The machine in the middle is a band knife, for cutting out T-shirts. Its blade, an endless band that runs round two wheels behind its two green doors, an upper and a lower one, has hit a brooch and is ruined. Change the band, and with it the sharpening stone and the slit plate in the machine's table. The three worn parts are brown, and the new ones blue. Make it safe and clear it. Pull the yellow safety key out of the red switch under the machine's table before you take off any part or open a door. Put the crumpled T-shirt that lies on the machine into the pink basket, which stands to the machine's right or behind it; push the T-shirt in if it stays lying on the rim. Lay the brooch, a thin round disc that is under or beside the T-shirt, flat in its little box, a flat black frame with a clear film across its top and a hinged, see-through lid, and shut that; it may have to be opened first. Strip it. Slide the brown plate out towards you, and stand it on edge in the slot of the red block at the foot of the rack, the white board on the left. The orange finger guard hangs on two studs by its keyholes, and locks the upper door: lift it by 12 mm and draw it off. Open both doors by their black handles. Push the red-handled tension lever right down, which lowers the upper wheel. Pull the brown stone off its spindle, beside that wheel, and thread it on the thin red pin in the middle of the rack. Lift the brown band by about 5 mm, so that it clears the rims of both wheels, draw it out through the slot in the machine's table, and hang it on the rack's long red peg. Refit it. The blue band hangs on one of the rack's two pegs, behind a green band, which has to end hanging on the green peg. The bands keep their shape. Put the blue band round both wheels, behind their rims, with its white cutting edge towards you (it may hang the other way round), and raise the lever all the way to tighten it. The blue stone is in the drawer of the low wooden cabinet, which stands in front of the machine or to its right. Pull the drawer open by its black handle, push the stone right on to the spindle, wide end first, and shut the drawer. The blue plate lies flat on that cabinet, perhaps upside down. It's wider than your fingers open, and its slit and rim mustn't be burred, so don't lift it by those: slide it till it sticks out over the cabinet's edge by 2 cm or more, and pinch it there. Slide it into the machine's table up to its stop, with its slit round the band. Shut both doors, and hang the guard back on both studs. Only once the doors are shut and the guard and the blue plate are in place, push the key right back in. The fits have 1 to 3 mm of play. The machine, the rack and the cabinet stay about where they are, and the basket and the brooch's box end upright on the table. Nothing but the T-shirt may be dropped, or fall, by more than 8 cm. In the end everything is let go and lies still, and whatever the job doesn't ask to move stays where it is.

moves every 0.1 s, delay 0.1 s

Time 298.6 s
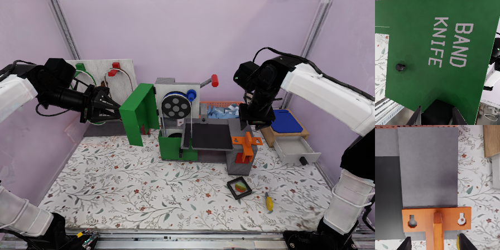C540 R548605370501597526600500497049 L446579363589544511543410507035

R504505490494503499500
R505504492495503498500
R506504492495503498500
R505504494496502498500
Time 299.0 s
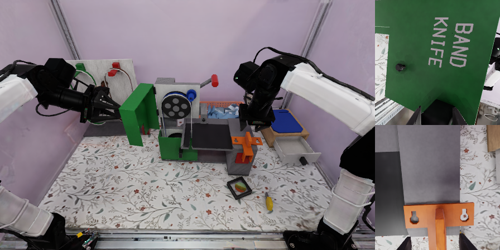C540 R548606369500597523600502496049 L446579363589544511543410507035

R504502496498501498500
R502501498
hold
hold
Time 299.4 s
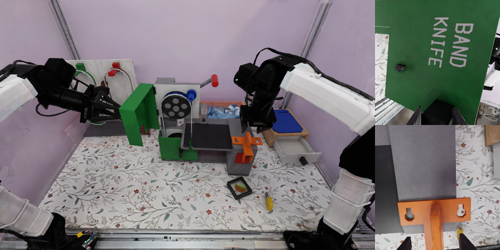C540 R549606367501598520600500494049 L446579363589544511543410507035

hold
hold
R500510501497499499495 L511501493502496499500
R500520502494499499495 L522500486502491498500
R500524502492499499500 L534500481502484497500
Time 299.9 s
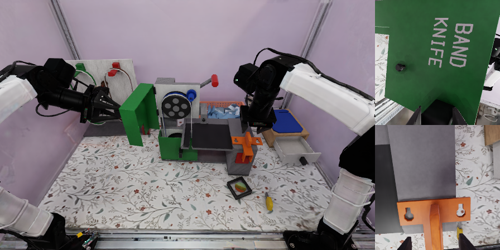C540 R549607367502598519600500494047 L446579363589543513543410508035

R501525501491499499500 L543499478502481497500
R500520499493498500500 L539499482501485497500
R499517498494497501500 L541499486501484495500
R499517498494497501500 L543500489500484495500
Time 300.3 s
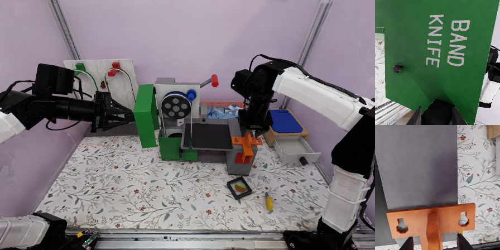C540 R550612368504599513600497492045 L455579359585542531540409514034

R498515499495497501500 L538500491502487495500
R499513500496497501500 L539499496503484496500
R498510499497497501500 L539500499503483496500
R499507499498497501500 L534500500503485497500
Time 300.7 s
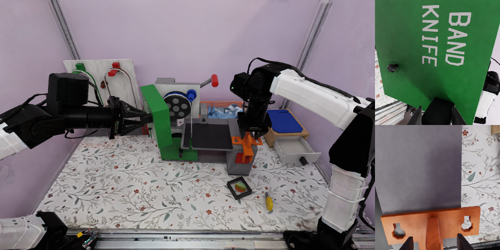C540 R550615368504599509600497493045 L467579356580539546533408522034

R499506499498498501500 L537499504504484497500
R499506499498498501500 L538499507504484497500
R499505499 L533499505504486499500
R500504499499498500460 L533499510504484500500
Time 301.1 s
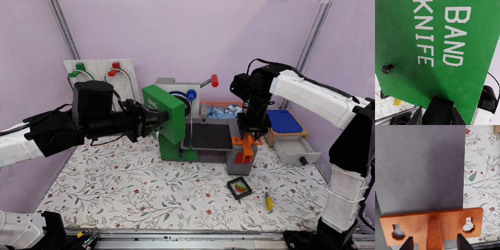C540 R549616368503600508600497494045 L479579358571534561524406525033

R500502500500499500460 L533499512503484500500
R500501500500500500470 L529499509503487501500
R499501500500500500489 L527499514503487502500
R499501500500500500489 L525499513503488502500
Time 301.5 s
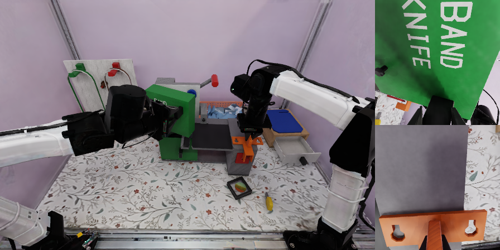C540 R550616367503600508600498495012 L489579363560531574516405527032

R499501500500500500489 L519500507502493503500
L517500506502495504500
L514500503501497505514
L515500505501496505500
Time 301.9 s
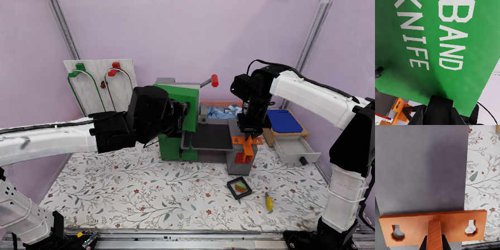C540 R549616367502600508600498495012 L495579370547528584509404526033

L516499506501497504496
L513494500501500503486
L512495498501501503490
L512499497500502504500
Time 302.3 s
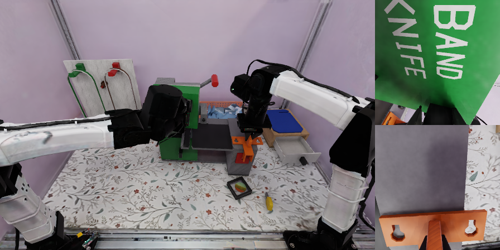C540 R549616367502600508600498495012 L497579375538526589506404526034

L513499498500502504500
L512499497499503505500
L512499497499504505500
L512499496499504505500
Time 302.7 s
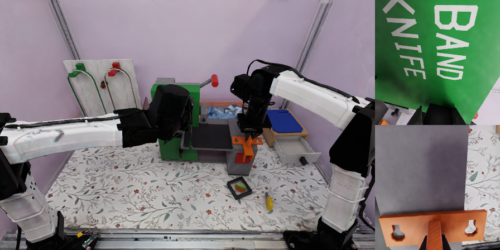C540 R549616367502600508600498495012 L499579377533525591504403525033

L513499498499505505500
L514499498499506504500
L514499497499507503500
L514499497499508501500
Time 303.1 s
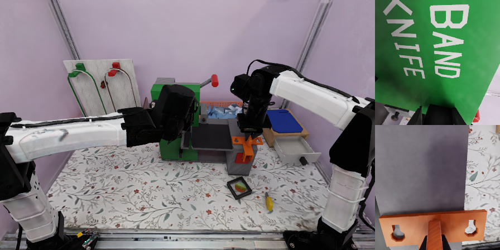C540 R549616367502600508600498495012 L498579377528525593506403525033

L514499497498509501500
L514499497498509501500
L514499497498509501500
L514499497498510501500
L514499497498510501500
L514499497498510501500
L514499497498510501500
L514499497498510501500
L514499497498510501500
L514499497498510501500
L514499497498510501500
L514499497498510501533
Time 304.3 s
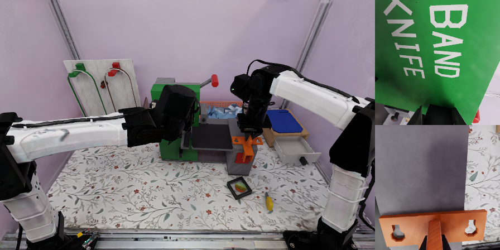C540 R549616367502600508600498495012 L498579377527525593506403525033

L514499497498510501533
L514496497499510500524
L511488500500509497500
L511488501501508497500
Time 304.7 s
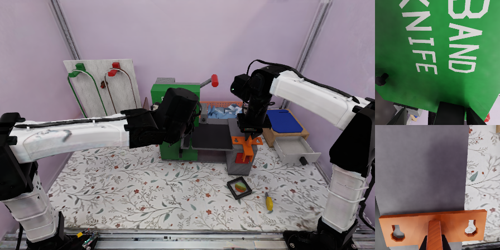C540 R549616368502600508600498495012 L499582376527528592510404527065

L511488501501508497500
L511488501501508497500
L511488501501508497500
L511488501501508497500
R500489499505500499490 L511488501501508497500
R499478497511500499490 L511488501501508497500
R493466493518500500490 L507485490500509497500
R487454488524500502490 L504483479500510497500
R475452483526499507490 L501481472500510497500
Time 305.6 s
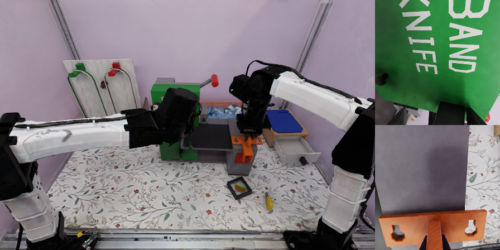C540 R549616367504599511600497496012 L499582376527528592510404527065

R469454483526500511490 L497480466500510498500
R470463485523502512490 L494478463500510498500
R465473490522502513490 L490476462502513501500
R461478493522501513490 L485478465504514505500
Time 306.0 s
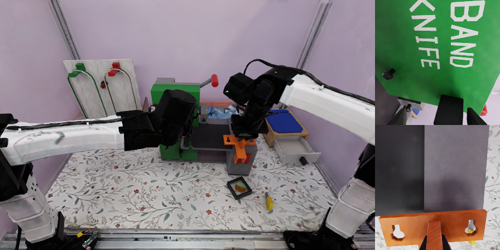C540 R538608359496595530600504502012 L498581373529528592509404527066

R460479496522501514490 L482482469505515508500
R457477498523500515490 L481482475507517511500
R455476501524500516490 L482482480508519512500
R454476502524499516490 L481483484509520513500
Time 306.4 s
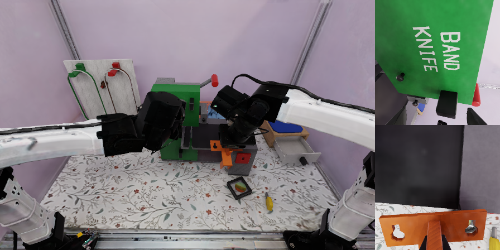C540 R526611354488591541599509508012 L491579368531527591516404523066

R452477502524498516490 L478484489510520513500
R452477503524498517490 L474484492511520514500
R451478504525498517490 L474485492511521514500
R450480504525499516490 L472486491512522515500
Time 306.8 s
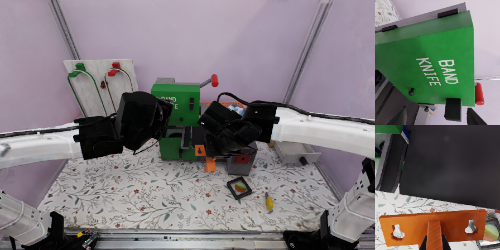C540 R514613351479583551598514516012 L482579368534527590528406517066

R448481504525499516490 L471487491512522515500
R450482505524499515490 L472490490512522515500
R453484505524499514490 L473491488513522515500
R456482505524499513490 L473494486513523515500
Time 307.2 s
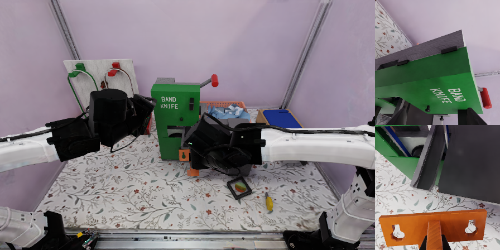C540 R499617348468570564595520525012 L467579372537526589543410508066

R456478505525499513490 L473495485514523516500
R458476504525499513490 L473496483515523516500
R461475504526499513490 L474497480515523516500
R464474503525500513490 L476499478515523516500
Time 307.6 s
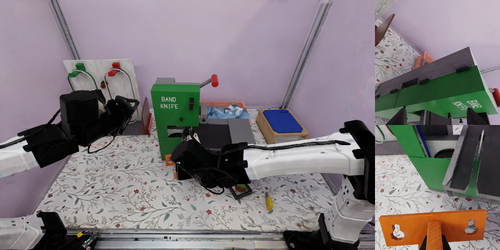C540 R488621347461557572592520534012 L452582373539525589556417499066

R467470504526501512490 L478501476516523517500
R469467504526502513490 L479503473516523518500
R474465505525503512490 L483506472516523518500
R479462506525505512490 L484509469516523519500
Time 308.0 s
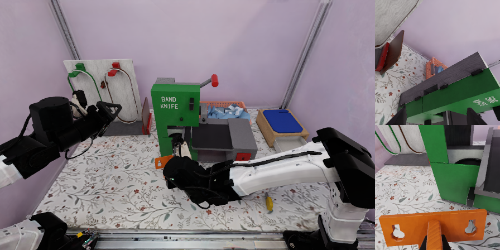C540 R479624347456541580590517541012 L437584372540522589566426489066

R483459507526507511490 L486512467516524520500
R487457506524507511490 L492512468515523519500
R493453508525510510490 L495515470515524521500
R499448509526512510490 L498518471516524524500
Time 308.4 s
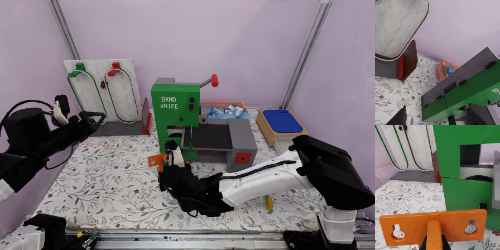C540 R474622348456525586590512542012 L425588368540520589574436481066

R508440513526516510490 L516521482515524527500
R517435515526519509490 L536520492515525528500
R527431513522522507490 L547511489515526527500
R535429512519523507490 L539504484517523525500
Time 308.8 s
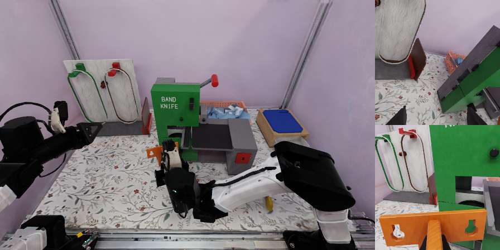C540 R473616352463504593593505536012 L421595366543521588584454470066

R532437508513520507490 L522498481517517520500
R538444504508521505490 L513492477518516520500
R543451500503522503490 L511493475516518521500
R539456499501519503490 L511498476512517519500
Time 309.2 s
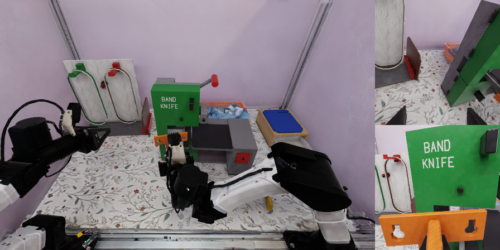C540 R482604355482489598598499518012 L426598365549524584587476456066

R541469504498519502490 L513498479510518518500
R541478509496518502490 L515494481510519517500
R536482509496514503490 L516490483509518514500
R527483516498510505490 L516486484509517509500
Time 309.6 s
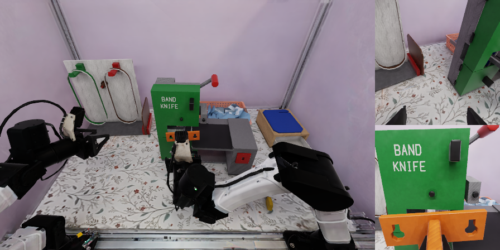C540 R491603356499491600600495501012 L425601363549529582587492451066

R519483520499507505490 L517485485508515505500
R512485520500504505490 L517486485507514503500
R508484519500502505490 L517486486507513502500
R504483515501500506490 L517485486507513501500
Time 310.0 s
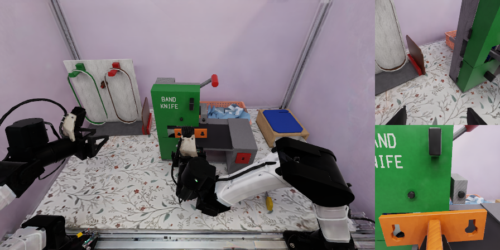C540 R497605361506493600600494493012 L425601362549530581586497449066

R502483514501500504490 L516486488506512501500
R501483512501499503490 L513488489504510500500
R501482513 L511492491503508499500
R500482513 L508497494501505499500
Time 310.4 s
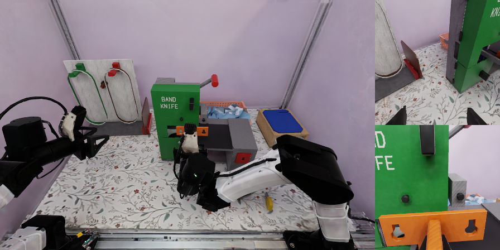C540 R498605364508493599600497492012 L427599361554528579583501444066

R500482514 L505501496500503499500
R500482514 L502503499
R499482511 L500503501
R499482508 L499504501
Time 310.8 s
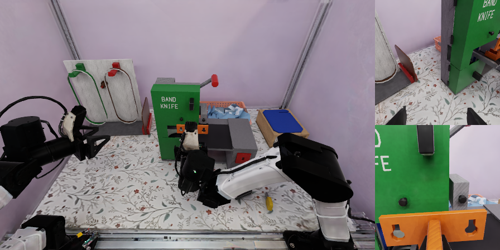C540 R498605367507493599600497493012 L429597359558526577579502439066

R499482506 L498503502
R499482505 L499504502
R499482505 L499503502
R499482505 L499503501
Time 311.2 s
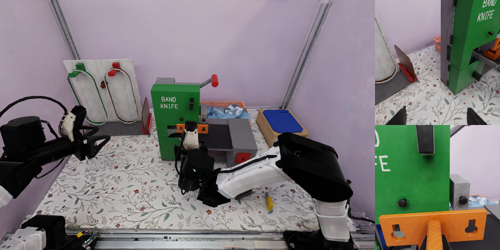C540 R498605368507493600600497493012 L429597359558526577579502439066

R499483505 L499503501
R500483503501500503490 L499503501
R499484500502499505490 L499503501
R499486498502499506490 L499502501
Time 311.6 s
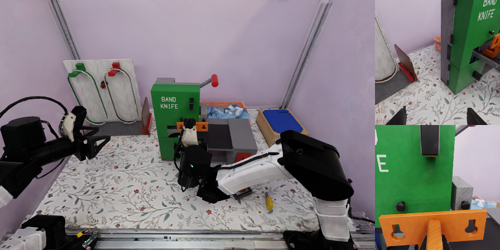C540 R498604370508494599599493492012 L429598359558527577579502439066

R499490498502499505490
R499494498501499504490
R499497498501499503490
R499499498
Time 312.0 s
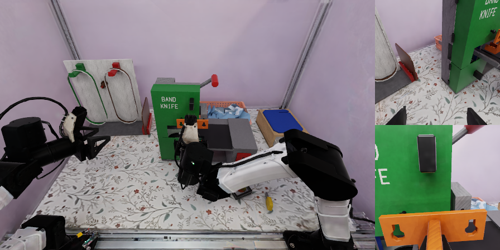C540 R498601370508493599600497492012 L429598359558527577580502440066

R499499498
hold
hold
hold
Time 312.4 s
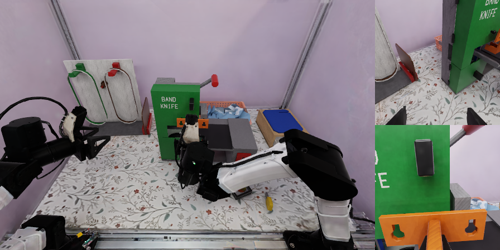C540 R498600370508492599600499492012 L429598359558527577580502440066

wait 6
R500501502
R500500504
R499499506
R498498506501501499490
R498497508
R499498509
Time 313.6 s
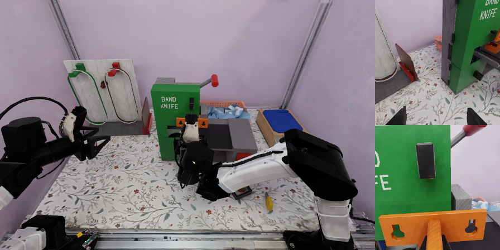C540 R498600370507492599600500493012 L429598359558527577580502440066

R499502509
R500506508500501497490
R499507506499500497490
R498507505499500497490
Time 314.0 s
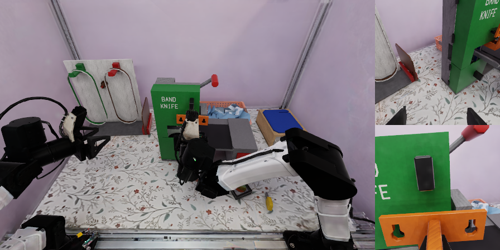C540 R498597371508491599600501492012 L429598359558527577580502440066

R498507505499500497490
R499507504499501497490
R499507504
R499506503
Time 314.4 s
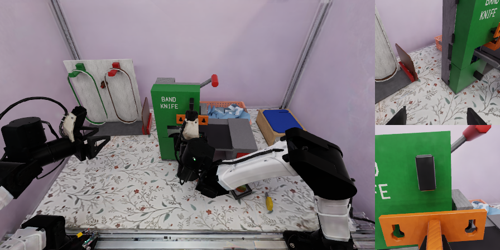C540 R498597371508491599600501492012 L429598359558527577580502440066

R498507502
R498508501
R498506501
R499503500
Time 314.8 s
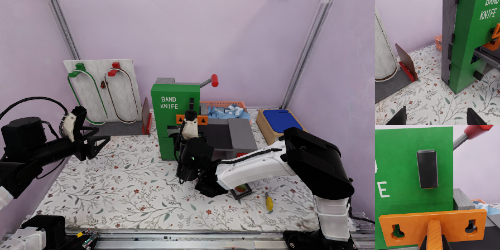C540 R498599372508492599600499492012 L429598359558527577580502440066

hold
R501498500
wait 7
R502499500
R502498500501500500490
R503498500
R504497500502500501490
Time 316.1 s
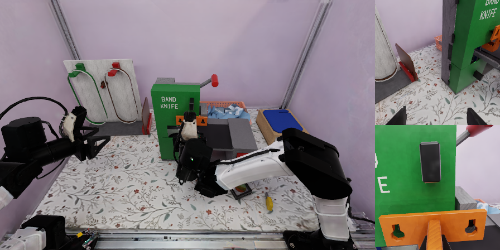C540 R497599372508492599600498492012 L429598359558527577580502440066

R503499500
R502500499
R501502499
R501504499
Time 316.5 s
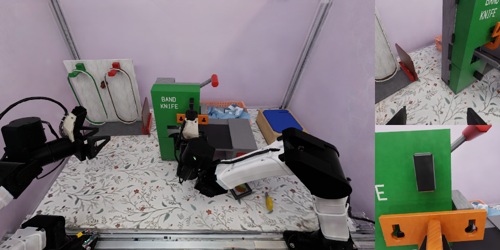C540 R498598372509490599600501491012 L429598359558527577580502440066

R500505499
R500505499
R500505499
R500505500
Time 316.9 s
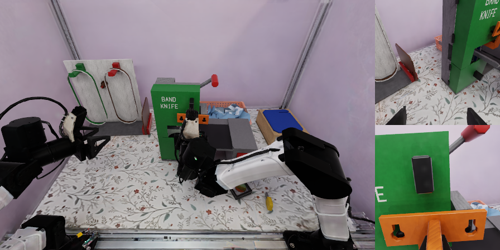C540 R498597372509490599600501491012 L429598359558527577580502440066

R499503500
R499502500
hold
hold
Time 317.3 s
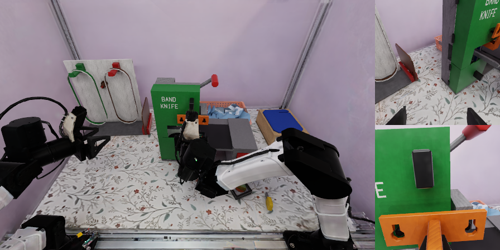C540 R498598372508490599600499492012 L429598359558527577580502440066

hold
R499502501
R499503501
R499503501
R499502501
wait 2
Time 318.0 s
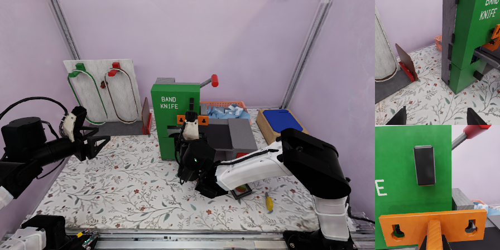C540 R498599372508490599600499492012 L429598359558527577580502440066

hold
R500501501
R500500502
R500499502
R500499503
R500499502
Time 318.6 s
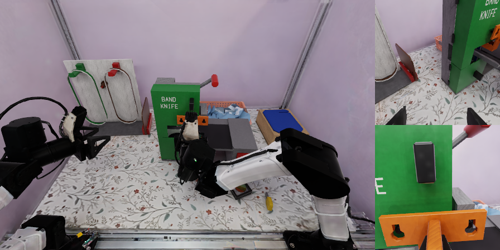C540 R498599373508490599600498492012 L429598359558527577580502440066

R499499502
R499499502
R499499503500501501490
R499499505
R500499506
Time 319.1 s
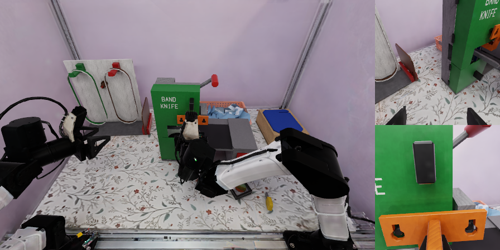C540 R498599373508490599600498492012 L429598359558527577580502440066

R500498507
R500498509
R500498508
R500499507
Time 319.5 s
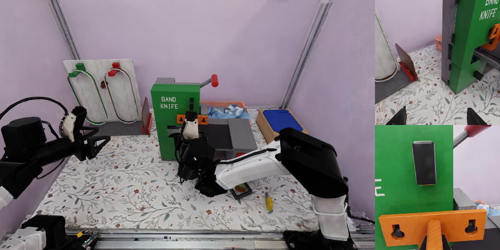C540 R498599374508490599600499492012 L429598359558527577580502440066

R500499504
R500498502
R499497501
R499496500
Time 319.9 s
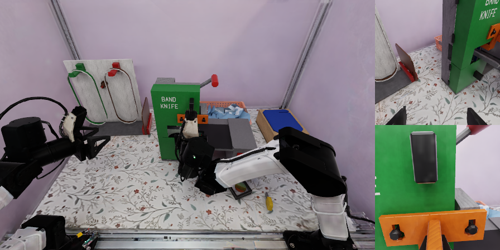C540 R498600375508490599600497491012 L429598359558527577580502440066

R500496500
R501496500
R500496500
R500496500
